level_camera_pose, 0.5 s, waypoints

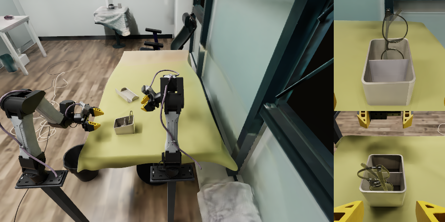R -135 641 771, -90 43 -10, -10 2 99, 44. L -385 711 731, 99 11 8, 8 -2 -100, 93. Camera 815, 0 66 75, 100 0 0
R466660443410543490490502599044 L404678433599511508508498400093

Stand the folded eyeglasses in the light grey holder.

R466659443411544490490502599045 L404678433599512508508498400094
